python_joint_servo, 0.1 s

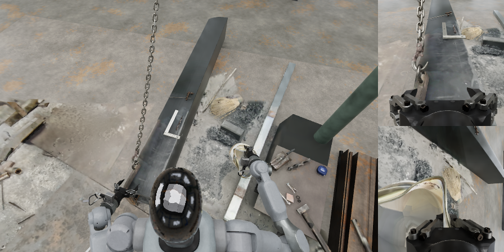R joints -55 35 24 110 -34 -21 -47, 580 -361 175, 79 6 -61, 61 -6 79, 10. L joints 108 -82 -74 -137 -13 35 45, 303 331 156, 79 -21 -57, -25 -97 1, 97. Camera -105 -39 1382, 56 3 -82, 6 -100 0
right.servo_j([-0.955, 0.618, 0.420, 1.915, -0.598, -0.359, -0.818])
right.gripper.move(0.010)
left.servo_j([1.892, -1.431, -1.300, -2.385, -0.225, 0.618, 0.794])
left.gripper.move(0.097)

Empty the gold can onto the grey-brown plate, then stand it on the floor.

right.servo_j([-0.868, 0.639, 0.322, 1.898, -0.618, -0.360, -0.895])
right.gripper.move(0.000)
